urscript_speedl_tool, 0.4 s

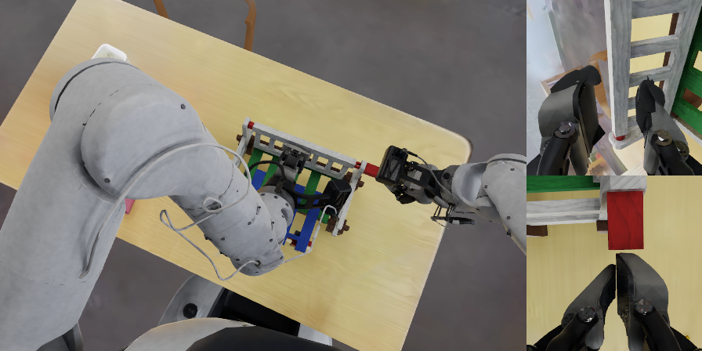R 264 781 178, -54 80 25, 40 -1 92, 0. L 67 740 223, 31 59 75, -23 81 -54, 25. Camera 920, 0 97 24, 100 0 0

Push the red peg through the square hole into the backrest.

speedl(in_tool([-0.002, 0.001, -0.017, 0.00, 0.00, 0.00]), a=5) # right
rq_move(255) # right
speedl(in_tool([0.000, 0.000, 0.000, 0.00, 0.00, 0.00]), a=5) # left
rq_move(203) # left
